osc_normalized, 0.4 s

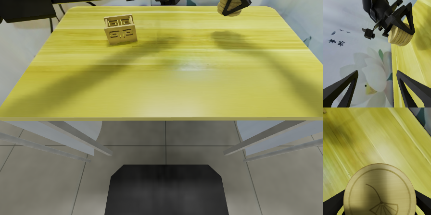R 727 -206 96, 24 40 -88, 83 -56 -2, 76. L 735 -43 175, 50 -87 -5, -30 -12 -95, 79. Base. Camera 217 25 310, 49 0 -87, 0 -100 0

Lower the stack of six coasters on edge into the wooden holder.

[-0.020, 0.074, 0.145, 0.025, -0.037, 0.148, -0.27, -0.109, -0.195, -0.073, 0.055, -0.319, -0.299, -0.59, 0.000, 0.000, 0.000]
